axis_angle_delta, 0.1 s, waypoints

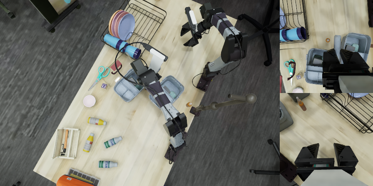R 249 -365 121, 48 42 -77, 65 -76 0, 60. L 312 -61 181, -8 -49 -87, -99 17 0, 20. Camera 239 257 1244, 9 -16 -98, -90 -45 -1

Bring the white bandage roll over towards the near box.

right position: 0.0 0.0 0.0; rotation: 0.12 0.92 -0.37 0.3; gripper: 6.0
left position: -1.6 -9.4 -3.9; rotation: 0.06 0.07 -1.00 12.4; gripper: 0.0
